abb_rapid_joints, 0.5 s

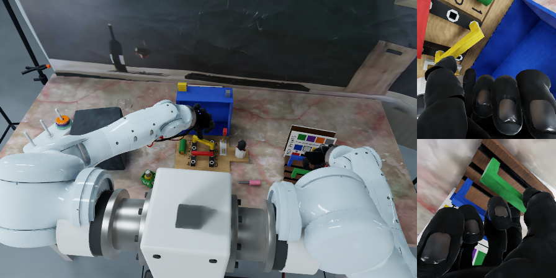R joints -103 -49 99 -100 -62 -25 35, 380 -366 75, -20 26 -94, -97 10 24, 8, tips -21 -132 200, 0 -150 183, -7 -127 124, 12 -123 117, 18 -112 91. L joints 46 -63 -24 -81 60 -2 -27, 511 7 87, -10 -24 -97, 92 -39 0, 22, tips -6 131 209, 9 151 197, 4 121 123, 13 120 110, 28 119 94. Camera -191 -32 915, 64 2 -77, 7 -100 3
T_ROB_R: MoveAbsJ [-103.1,-48.8,99.0,-100.3,-62.4,-24.9,35.2], vmax, fine, tool0;
T_ROB_R: g_MoveTo 8.0;
T_ROB_R: Set_thumb [-20.6,-132.4,200.2];
T_ROB_R: Set_index [-0.3,-150.2,182.9];
T_ROB_R: Set_middle [-6.6,-127.0,124.3];
T_ROB_R: Set_ring [12.3,-123.0,116.8];
T_ROB_R: Set_little [18.4,-112.1,91.3];
T_ROB_L: MoveAbsJ [45.5,-63.2,-24.3,-81.3,59.8,-2.1,-27.2], vmax, fine, tool0;
T_ROB_L: g_MoveTo 22.4;
T_ROB_L: Set_thumb [-6.3,131.3,208.7];
T_ROB_L: Set_index [8.8,150.8,197.1];
T_ROB_L: Set_middle [4.2,120.9,123.4];
T_ROB_L: Set_ring [12.7,120.0,110.2];
T_ROB_L: Set_little [28.4,118.6,94.3];

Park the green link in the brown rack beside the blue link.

T_ROB_R: MoveAbsJ [-102.7,-49.2,97.6,-98.3,-64.1,-24.9,33.1], vmax, fine, tool0;
T_ROB_R: g_MoveTo 2.3;
T_ROB_R: Set_thumb [-20.7,-132.5,200.2];
T_ROB_R: Set_index [-0.4,-150.4,183.0];
T_ROB_R: Set_middle [-6.7,-127.0,124.3];
T_ROB_L: g_MoveTo 24.3;
T_ROB_L: Set_thumb [-5.5,131.2,208.6];
T_ROB_L: Set_index [9.1,150.1,196.6];
T_ROB_L: Set_ring [12.6,120.1,110.2];
